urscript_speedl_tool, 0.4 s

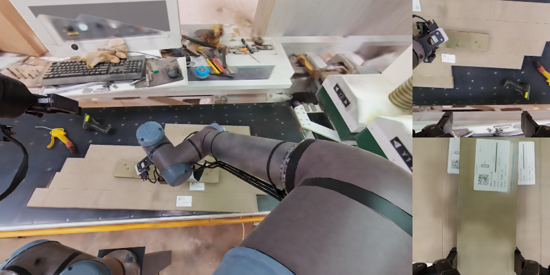R -149 722 268, 0 100 0, -4 0 -100, 70. L -355 342 281, -1 88 47, -100 0 -2, 88. Camera 762, 2 85 53, 100 -2 0

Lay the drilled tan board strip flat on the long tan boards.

speedl(in_tool([0.000, 0.000, 0.001, 0.00, 0.00, 0.00]), a=5) # right
rq_move(168) # right
speedl(in_tool([0.000, 0.000, 0.000, 0.00, 0.00, 0.00]), a=5) # left
rq_move(0) # left
